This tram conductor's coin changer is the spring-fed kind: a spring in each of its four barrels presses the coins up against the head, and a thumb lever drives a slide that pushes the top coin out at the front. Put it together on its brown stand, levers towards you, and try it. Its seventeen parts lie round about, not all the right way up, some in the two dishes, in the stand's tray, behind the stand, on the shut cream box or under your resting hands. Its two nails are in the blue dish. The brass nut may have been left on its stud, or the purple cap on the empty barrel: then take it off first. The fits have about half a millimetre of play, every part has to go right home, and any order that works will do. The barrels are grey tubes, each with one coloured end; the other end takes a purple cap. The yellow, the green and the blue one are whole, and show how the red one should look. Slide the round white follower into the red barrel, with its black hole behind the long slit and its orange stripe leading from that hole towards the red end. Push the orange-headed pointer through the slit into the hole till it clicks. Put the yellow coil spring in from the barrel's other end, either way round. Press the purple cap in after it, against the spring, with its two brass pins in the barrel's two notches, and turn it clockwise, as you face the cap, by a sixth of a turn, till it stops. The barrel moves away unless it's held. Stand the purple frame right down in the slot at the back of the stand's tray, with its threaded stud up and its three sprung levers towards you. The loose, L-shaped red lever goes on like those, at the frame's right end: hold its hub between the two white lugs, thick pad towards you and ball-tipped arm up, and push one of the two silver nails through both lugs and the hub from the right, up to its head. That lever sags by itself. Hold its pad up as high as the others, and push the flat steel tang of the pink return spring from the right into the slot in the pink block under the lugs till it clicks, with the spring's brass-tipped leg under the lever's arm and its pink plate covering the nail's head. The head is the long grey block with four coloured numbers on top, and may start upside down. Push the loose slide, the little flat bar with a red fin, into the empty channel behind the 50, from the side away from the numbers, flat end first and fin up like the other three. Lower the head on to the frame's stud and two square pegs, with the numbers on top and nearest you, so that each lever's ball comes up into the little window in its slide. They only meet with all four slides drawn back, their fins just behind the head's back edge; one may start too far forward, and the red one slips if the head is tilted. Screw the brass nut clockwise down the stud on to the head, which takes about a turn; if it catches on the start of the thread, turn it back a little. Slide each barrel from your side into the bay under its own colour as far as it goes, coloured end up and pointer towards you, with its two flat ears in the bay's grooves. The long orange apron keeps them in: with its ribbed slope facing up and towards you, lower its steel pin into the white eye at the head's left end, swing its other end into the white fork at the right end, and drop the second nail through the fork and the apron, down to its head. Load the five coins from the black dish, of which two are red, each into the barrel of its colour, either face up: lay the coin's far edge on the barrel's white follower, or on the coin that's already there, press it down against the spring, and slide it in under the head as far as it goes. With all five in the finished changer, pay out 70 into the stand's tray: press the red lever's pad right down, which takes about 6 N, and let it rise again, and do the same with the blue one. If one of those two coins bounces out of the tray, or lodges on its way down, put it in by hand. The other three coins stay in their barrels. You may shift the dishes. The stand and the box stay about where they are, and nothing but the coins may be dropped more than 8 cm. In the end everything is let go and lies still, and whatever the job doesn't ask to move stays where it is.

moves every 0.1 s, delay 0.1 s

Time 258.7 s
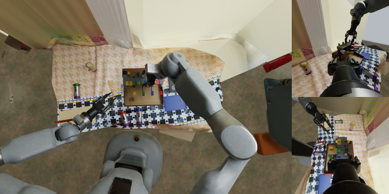C584 R493726299456590501496497600060e571630228 L454729278566534568572499430036e337647200

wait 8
R500502499500500501516
R500502499500500501516
R500502499500500500514
R501499500500500500506
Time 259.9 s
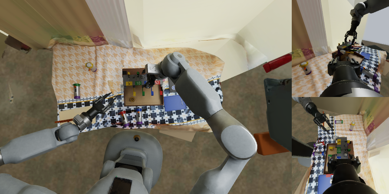C584 R492727298455589500496497600074e571631228 L454729278566534568572499430036e337647200

hold
hold
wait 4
R506489500
R511478500
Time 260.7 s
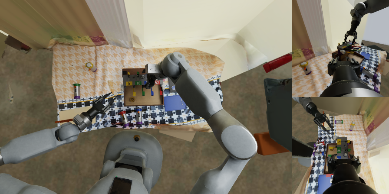C584 R493726298455589500496498600075e573630226 L454729278566534568572499430036e337647200

R517473499501506501460
R519476495501511502460
R523488488502520505460
R523497484503528507460e553514453
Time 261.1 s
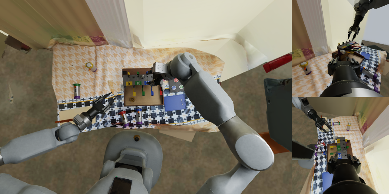C584 R501716298453587511514495599035e583628217 L454729278566534568572499430036e337647200

R525502477502531507465
R521502475502530508478
R520507476502529508495
R521514477502529508500e527521453
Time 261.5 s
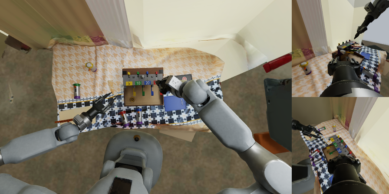C584 R513717292455581538559495580000e601635198 L454729278566534568572499430036e337647200

R516523478501524507500e517514466
R514530481500519504500
R509527485500513503500
R504519489500508502500
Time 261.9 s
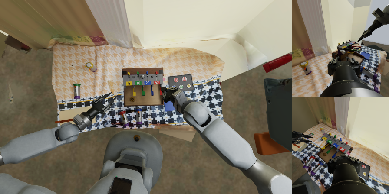C584 R519725287463577552581499559000e608641187 L454729278566534568572499430036e337647200

R502510494499504501500e500497499
R500505496e499493502
hold
R499502499
